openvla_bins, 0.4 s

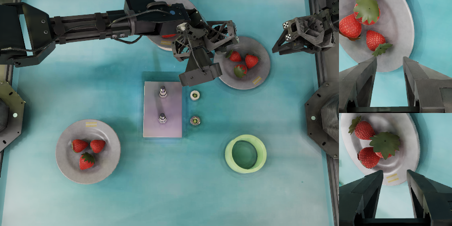R 286 -162 770, -56 24 79, 82 5 57, 25. L 120 -154 769, 48 16 86, -87 21 45, 26. Camera 793, 1 -22 -97

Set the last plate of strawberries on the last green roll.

128 128 128 128 128 128 98 128 128 128 128 128 128 100
